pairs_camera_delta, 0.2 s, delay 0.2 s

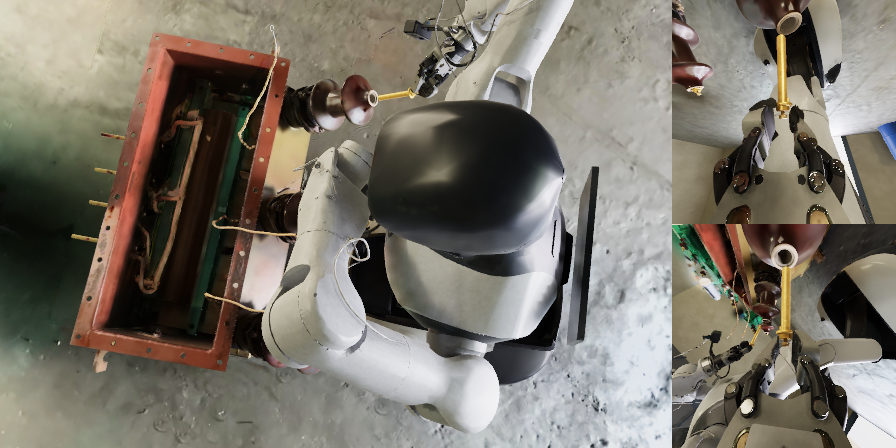R 194 -322 1267, -59 60 54, 68 0 74, 16. L 63 -5 1148, 18 32 93, 60 -78 16, 16. Camera 2134, 0 -17 -99

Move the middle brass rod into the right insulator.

R: position x=-2 y=-2 z=-1 rotation rx=+0.2 ry=-0.4 rz=+0.4 grip=-16 | L: position x=+16 y=-13 z=+18 rotation rx=-2.4 ry=+0.0 rz=+2.6 grip=-16
